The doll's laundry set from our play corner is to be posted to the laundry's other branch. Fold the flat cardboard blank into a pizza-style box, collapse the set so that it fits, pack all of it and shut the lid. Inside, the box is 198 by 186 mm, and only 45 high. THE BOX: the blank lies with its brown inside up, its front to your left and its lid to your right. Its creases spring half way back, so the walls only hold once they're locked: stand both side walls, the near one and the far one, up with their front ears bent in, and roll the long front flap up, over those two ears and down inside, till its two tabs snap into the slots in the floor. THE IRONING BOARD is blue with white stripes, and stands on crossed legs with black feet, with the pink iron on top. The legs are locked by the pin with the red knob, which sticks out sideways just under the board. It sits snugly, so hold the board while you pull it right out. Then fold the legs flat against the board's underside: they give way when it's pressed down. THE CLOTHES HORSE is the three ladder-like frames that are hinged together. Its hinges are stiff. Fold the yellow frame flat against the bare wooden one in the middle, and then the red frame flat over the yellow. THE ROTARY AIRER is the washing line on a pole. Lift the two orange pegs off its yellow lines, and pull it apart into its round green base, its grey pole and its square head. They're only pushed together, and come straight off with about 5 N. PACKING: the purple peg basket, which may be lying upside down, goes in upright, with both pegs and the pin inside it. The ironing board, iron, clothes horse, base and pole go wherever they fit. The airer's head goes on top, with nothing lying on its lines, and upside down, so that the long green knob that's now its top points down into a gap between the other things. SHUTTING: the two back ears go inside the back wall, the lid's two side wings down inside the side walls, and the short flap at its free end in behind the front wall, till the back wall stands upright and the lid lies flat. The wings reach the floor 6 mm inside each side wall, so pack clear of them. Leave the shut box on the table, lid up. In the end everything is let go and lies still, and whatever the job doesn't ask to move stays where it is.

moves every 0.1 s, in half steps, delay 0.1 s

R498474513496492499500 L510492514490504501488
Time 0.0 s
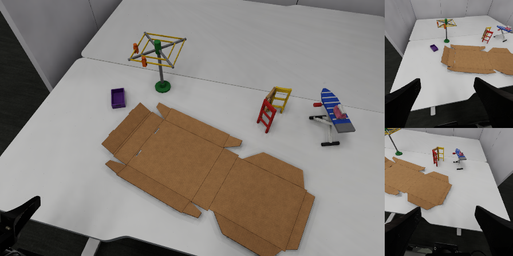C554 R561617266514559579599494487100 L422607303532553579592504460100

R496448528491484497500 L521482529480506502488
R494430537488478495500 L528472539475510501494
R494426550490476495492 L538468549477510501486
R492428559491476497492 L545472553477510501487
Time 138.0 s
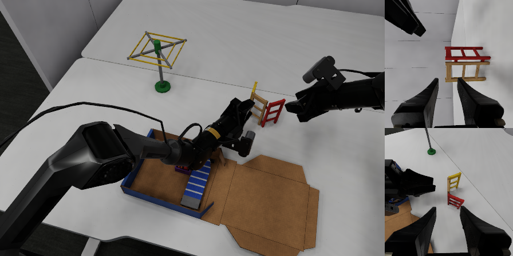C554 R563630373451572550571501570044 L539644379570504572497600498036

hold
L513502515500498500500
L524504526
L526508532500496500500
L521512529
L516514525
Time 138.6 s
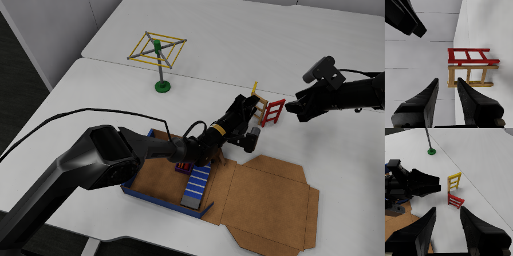C554 R563630373451572550571501570044 L544643383570500572499600500036

L515512521495498504500
L511510517
L511510516
L509510516
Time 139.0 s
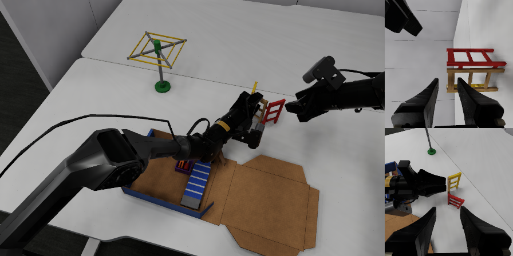C554 R563630373451572550571501570044 L546643386569501572499600500036

L508510514
L508510514
L505510509
L502510506
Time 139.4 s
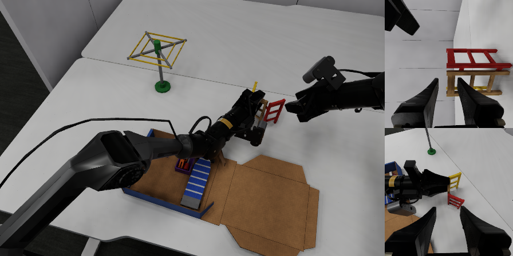C554 R563630373451572550571501570044 L548644388569501572499600500036

L499508502
L499508502
L499508502
L499508502
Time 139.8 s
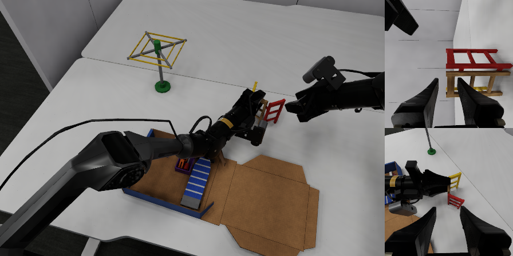C554 R563630373451572550571501570044 L548644388569501572499600500036

L499506502
hold
hold
hold
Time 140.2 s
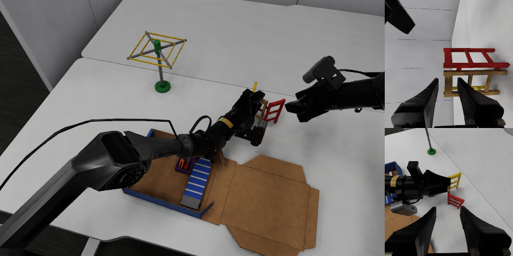C554 R563630373451572550571501570044 L548645389569503573497600498036

hold
R484494475497508503500 L499500498502500499471
R467486451494518508500 L499500498502500499471
R459480441493524511500 L499500498500500500485
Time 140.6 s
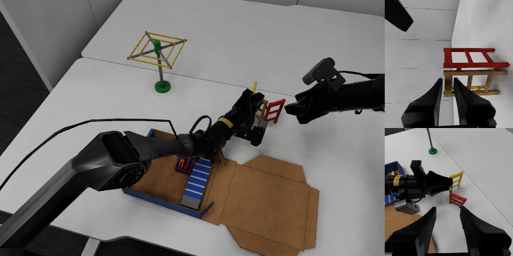C554 R562630370451572549572503569044 L548645389569503573497600498017

R456474444493528512500 L499500498500500500495
R454474443493530512500 L499500498500500500495
R456478444493530512500 L499500498500500500495
R456478442491530513500
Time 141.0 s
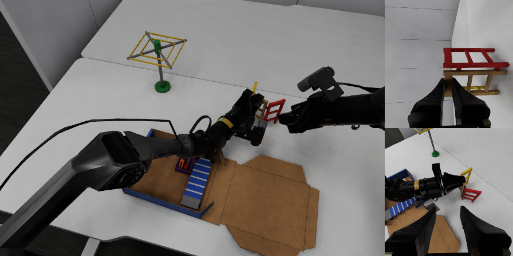C554 R555626358453572551581511558044 L548645389569503573497600498013

R456478442491532513500
R458478442491530513500
R459478441491530511500 L498478499
R461480439491530511500 L498454499
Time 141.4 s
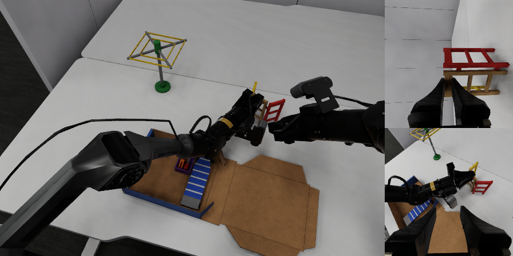C554 R547621347456571555588521544044 L548645388569503573497600498013

R461480441490530509500 L500438500
R461480439492530509500 L499426496496500499490
R461480439493530511500 L496424493489500499490
R461480441493530511500 L493432490485500500490
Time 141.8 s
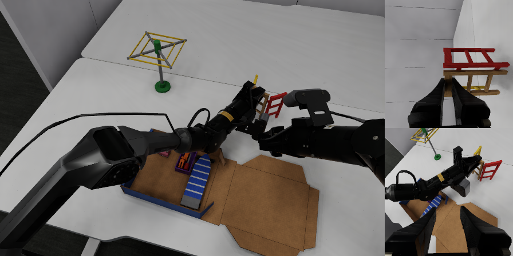C554 R539617336460572557592529528044 L547636388568504573497600497013

R462480442491530511500 L491450484479502498490
R461478441493530511500 L491468476472502496490
R462478442493530511500 L490480474467502495490
R462476442493530511500 L490488472465500496490
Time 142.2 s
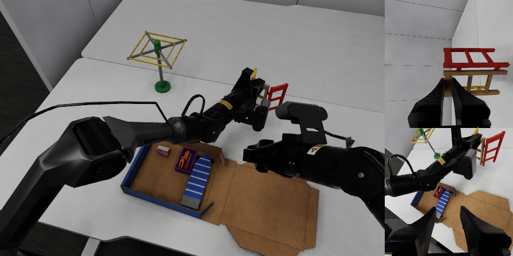C554 R531613324464573558593536511044 L545629387568512573498599486013

R462476442493530512500 L493490469465500494490
R461476441493528512500 L492492467467500493490
R460480437491528511500 L491494463464502492490
R458484435489530512500 L490494461462502491490
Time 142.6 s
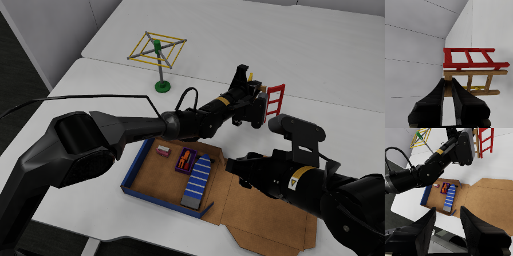C554 R524609314469574560590542495044 L542627383567523571501595468013

R469488451492526509500 L494494466466500491490
R480492477497518505500 L492492465464500490490
R488494495501510502500 L489494462459500489490
R487506512 L485494456452500487490
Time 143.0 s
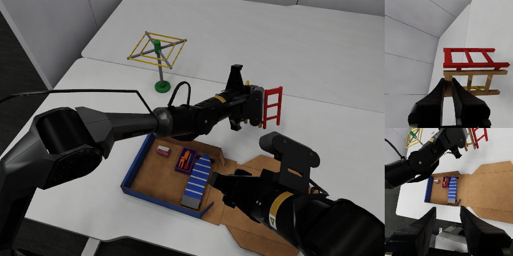C554 R519608305473576559587545482044 L539627380567532567505588453013

R485520525 L483494457450498486490
R484518524 L483494463449502490490
R489512518 L486494469450506494490
R493506512 L483494470450506494490
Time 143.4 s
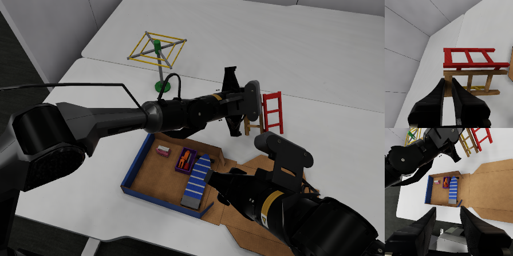C554 R517610307474576559586546479044 L537627372569546556510571430013

R495504510 L481490466451502490490
R495506510 L482482461452500485490
R495506510 L482484460452498485490
R496504507 L481492458450496486490
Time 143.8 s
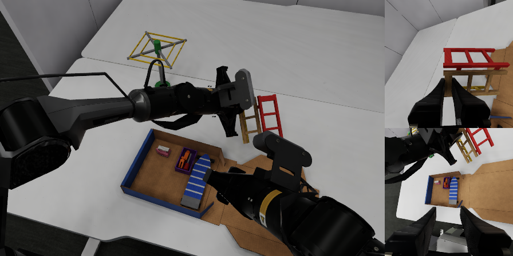C554 R517610307474576560586546480044 L533626368571556543513549414013

R497502505 L479494456450496488490
L479494456448498488490
L478492454448498488490
L478492454448498486490
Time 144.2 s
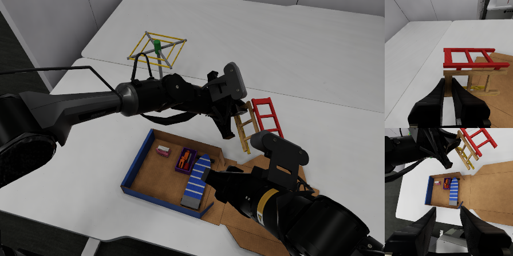C554 R516610308474575560587546481044 L530625363573560532519528406013

L480492454448498486490
L481490456448498486490
L481490456448498488490
L480488454450498488490
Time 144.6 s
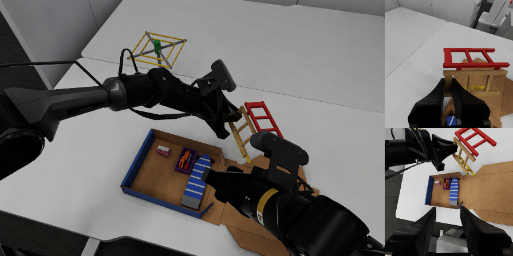C554 R516610308474575560587546481044 L525625357577562517524497403013

L481488451448500488490
L481488451448500486490
L482486453448500486490
L482486453450500486490
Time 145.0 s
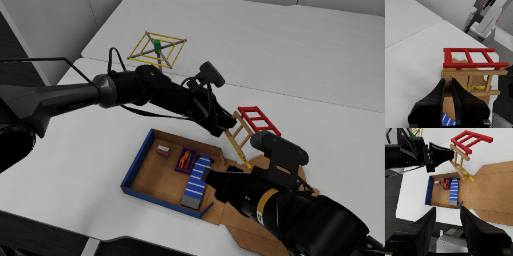C554 R516610308474575560587546481044 L522624352580560503527470409013

L482486453450502486490
L489486464464502490490
L490484467468502491490
L491484469468502491490
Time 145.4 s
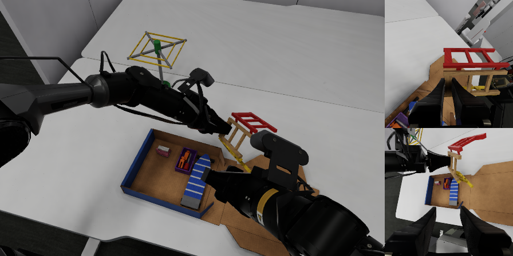C554 R516610308474575560587546481044 L519624347583555492527448419013

L488484468468504491490
L492484473477504492490
L493486475479504492490
L494486475479504492490
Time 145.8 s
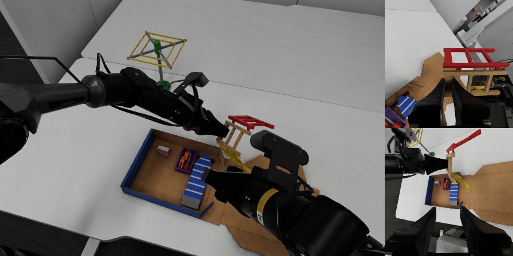C554 R516610308474575560587546481044 L517624345585552486527436428013

L492484473474504491490
L491484471472504492490
L493486475479504492490
L496486480488504493490
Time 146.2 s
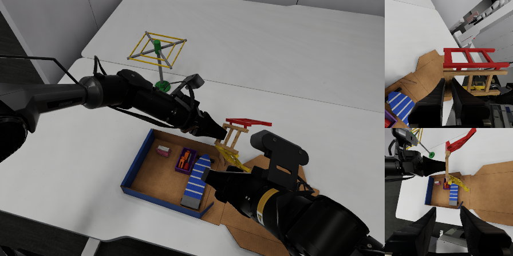C554 R516610308474575560587546481044 L516624343586548482526429434013

L500486485494506495490
L500486487496506495490
L500486487496506495490
L501486489496506495490
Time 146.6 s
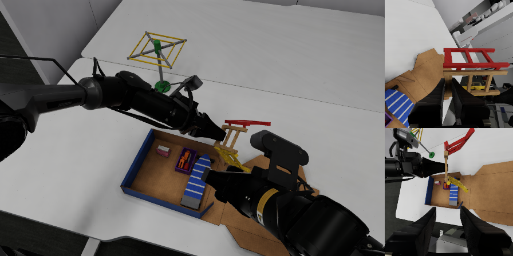C554 R516610308474575560587546481044 L515624342586547480526426438013

L502488491499504496490
L501490496
L501492498
L502496499
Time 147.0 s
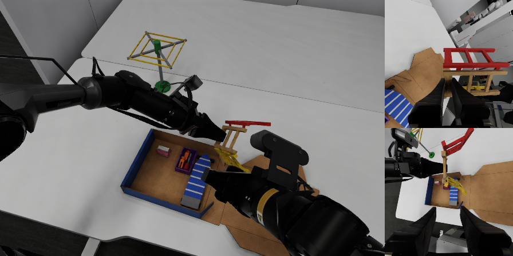C554 R516610308474575560587546481044 L515622341587545478523425438013

hold
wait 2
R494518521502504499500
R487538541501504496500
R482552553
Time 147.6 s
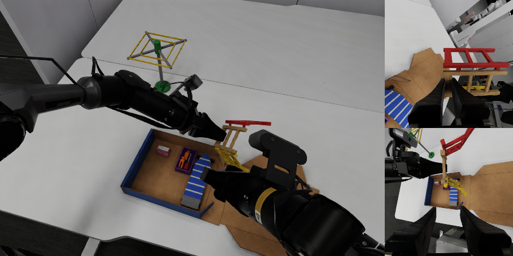C554 R516611309474575560587545480044 L515622341587545478523425438013

R481556554
R487532539502500501495
R495506525502500501495
R501486518505500503500 L500504492500504500490
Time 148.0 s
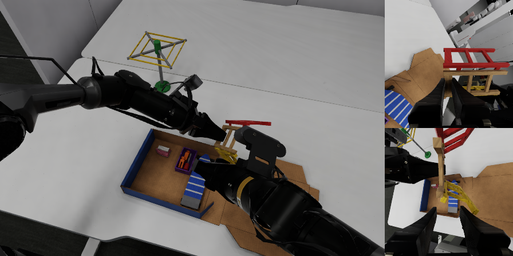C554 R514620317477576560587543478043 L515622341587545478523425438013

R504478520507500502500 L499508484499508502490
R505472524509498503506 L498512478499510502490
R506466527509496503506 L496514472499514502490
R510464533509496503506 L496516472499512504490
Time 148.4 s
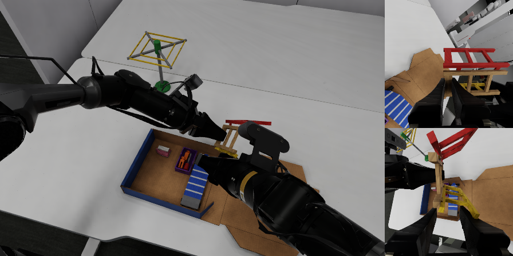C554 R515619320477575562587545478044 L515622340587544477522425438013

R514466533509496503500 L497516476499510504490
R517468535507498502500 L499516482499508504490
R519470534 L497516484499506504490
R515474529502498499496 L498512488
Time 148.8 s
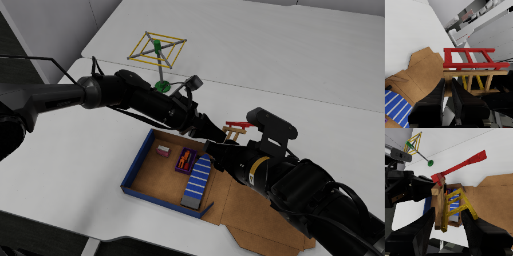C554 R518616324476573564586546479048 L515622339586544476521425438013

R513482521 L500512492499504502490
R508488514499498496491 L499508496499500502490
R505490511497498497493 L501506504
R500490508495498497488 L502504508498496501490
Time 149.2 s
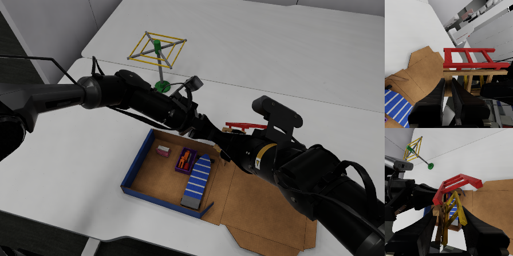C554 R520613328476573564586546480042 L515622339586544475520425437013

R498488509496498499491 L501502510498494501490
R496488507498498499486 L502502512498494501490
R493488506498498499489 L502500514498492501490
R493488504498498499482 L502502512498492501490
